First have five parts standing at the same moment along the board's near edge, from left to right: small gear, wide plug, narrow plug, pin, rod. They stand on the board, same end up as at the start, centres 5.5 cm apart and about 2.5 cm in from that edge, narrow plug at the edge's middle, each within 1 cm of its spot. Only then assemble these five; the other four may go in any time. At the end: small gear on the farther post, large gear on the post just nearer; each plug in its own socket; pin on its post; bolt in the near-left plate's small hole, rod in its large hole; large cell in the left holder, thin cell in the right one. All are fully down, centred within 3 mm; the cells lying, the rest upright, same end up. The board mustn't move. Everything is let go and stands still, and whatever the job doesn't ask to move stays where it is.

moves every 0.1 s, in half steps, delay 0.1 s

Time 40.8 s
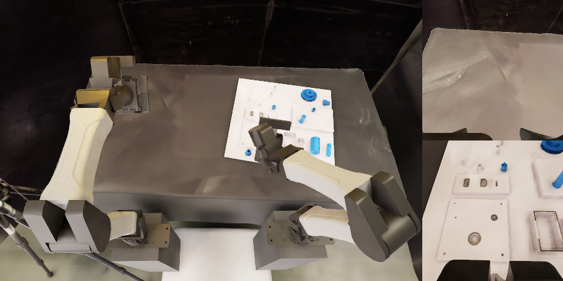C559 R544698356510572569599500485003 L439654372497568573600502502073

R556420545500500500534
R567398560502496502512
R563406560500490502500
R557430547496486500500
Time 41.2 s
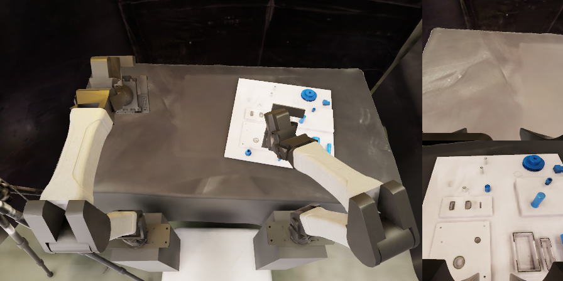C559 R555688364515570570598501479041 L439654372497568573600502502073

R550452537492484498500
R550468537490484497500
R554474543490484499500
R555472547492486500500
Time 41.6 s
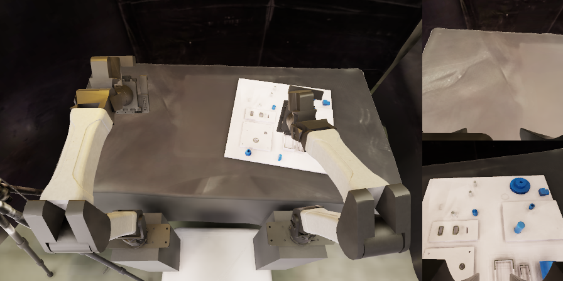C559 R565679372515569570598500479041 L439654372497568573600502502073

R555474551494486500500
R555478553496486502500
R557482553498486502500
R559488555498488502500
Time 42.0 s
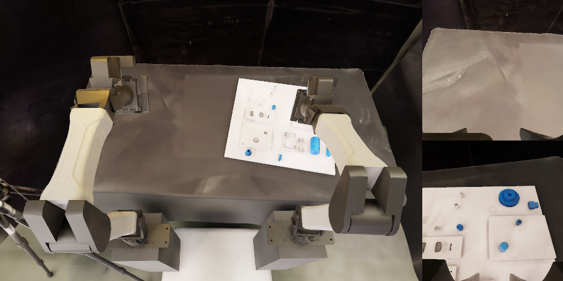C559 R578677382515571569598499480041 L439654372497568573600502502073

R559490559500488502500
R558490565502488502500
R560494568504488500500
R562496570506490500500
